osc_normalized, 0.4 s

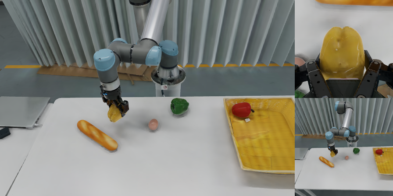R 555 60 110, 0 -1 -100, -1 -100 1, 70. Camera 969 579 824, -55 -45 -70, -58 81 -6

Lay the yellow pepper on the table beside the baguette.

[-0.010, -0.097, -0.212, 0.000, 0.000, 0.000, 0.32]
